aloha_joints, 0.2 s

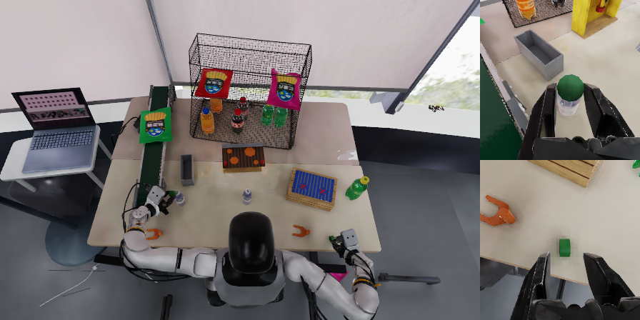R joints 70 -64 -32 -7 56 -3 34, 119 -361 56, 64 15 -76, 24 -97 1, 33. L joints -27 105 -67 8 -91 -26 -42, 289 295 127, 73 -50 -46, -58 -82 -3, 26. Camera -146 44 1126, 51 -2 -86, -1 -100 2
[-0.463, 1.828, -1.167, 0.144, -1.593, -0.454, -0.732, 0.31, 1.218, -1.125, -0.556, -0.126, 0.977, -0.044, 0.598, 0.41]

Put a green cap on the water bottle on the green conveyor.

[-0.475, 1.791, -1.160, 0.157, -1.562, -0.450, -0.718, 0.00, 1.218, -1.125, -0.556, -0.126, 0.977, -0.044, 0.598, 0.42]
